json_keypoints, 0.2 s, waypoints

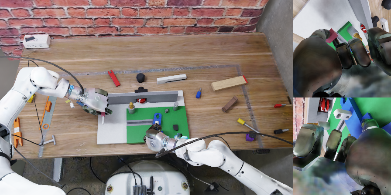R 396 -43 56, 49 -8 -87, -17 -99 -1, 33, tips 41 -140 240, 42 -185 242, 32 -140 150, 53 -143 142, 67 -149 120. L 472 197 133, -1 -5 -100, 10 -99 5, 10, tips -2 156 232, -5 180 234, 4 149 142, 22 154 132, 41 162 118. Camera 0 22 1123, 48 -2 -88, -5 -100 0
{"right": {"points": [337.0, -33.9, 159.9, 400.4, -17.0, 56.0, 391.4, -69.0, 55.5], "thumb": [41.1, -139.6, 240.1], "index": [41.7, -184.9, 241.6], "middle": [31.6, -140.3, 150.0], "ring": [53.2, -143.4, 142.3], "little": [67.0, -149.2, 119.7]}, "left": {"points": [473.2, 202.7, 253.1, 473.1, 181.5, 134.0, 470.1, 211.7, 132.5], "thumb": [-2.3, 156.2, 232.3], "index": [-4.6, 179.6, 233.7], "middle": [4.1, 149.1, 142.0], "ring": [22.1, 153.5, 132.4], "little": [40.8, 162.1, 118.0]}}

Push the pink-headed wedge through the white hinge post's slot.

{"right": {"points": [337.0, -33.7, 160.1, 397.7, -33.0, 56.0, 394.3, -52.7, 55.8], "thumb": [41.1, -139.5, 240.1], "index": [41.8, -184.6, 241.5]}, "left": {"points": [477.7, 170.6, 264.0, 477.5, 152.7, 144.9, 476.0, 172.6, 143.6], "thumb": [-2.6, 155.4, 232.8], "index": [-4.5, 179.2, 233.5]}}
